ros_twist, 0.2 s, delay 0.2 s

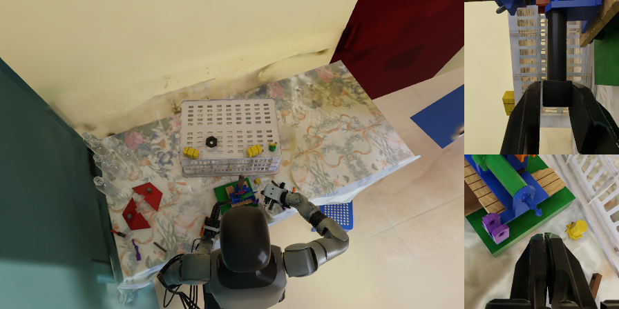R 288 -107 79, 42 64 -64, 89 -42 16, 0. L 250 82 83, 95 -31 7, 8 3 -100, 20. Camera -43 47 1163, 43 -3 -90, -6 -100 0

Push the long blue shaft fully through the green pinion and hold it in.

right_twist: {linear: {x: -0.009, y: 0.033, z: -0.045}, angular: {x: 0.18, y: 0.06, z: -0.05}}
right_gripper: {position: 0.000}
left_twist: {linear: {x: -0.003, y: -0.002, z: 0.000}, angular: {x: 0.00, y: 0.00, z: 0.00}}
left_gripper: {position: 0.000}
